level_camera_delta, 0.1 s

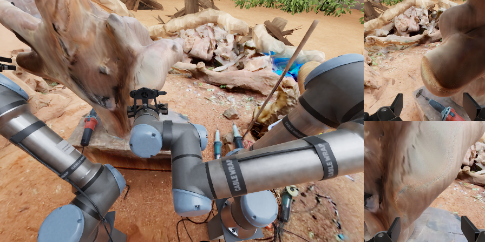R -110 438 477, -14 43 89, 99 0 16, 88. L -774 422 695, 61 50 61, 70 1 -71, 88. Camera 891, 5 74 67, 100 -6 0

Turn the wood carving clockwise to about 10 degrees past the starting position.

L498500499500500500499
